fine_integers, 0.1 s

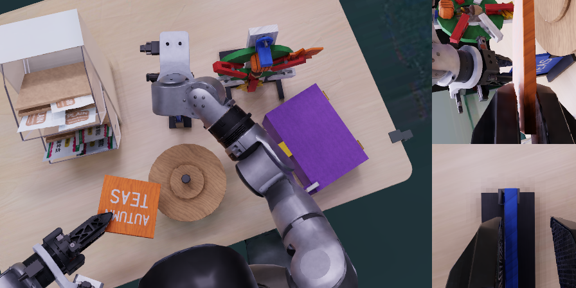R 400 -67 87, 45 -16 -88, -31 -95 1, 22. L 185 116 187, 35 -87 -34, -14 32 -94, 5. Camera 93 -26 968, 19 -7 -98, -34 -94 0
39998,-6659,8715,29235,-4633,7471,2165,18489,11601,18733,-4712,23698,-16579,497

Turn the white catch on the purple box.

38516,-5726,12229,29305,-4025,8576,2156,18501,11604,18726,-4712,23705,-16567,0
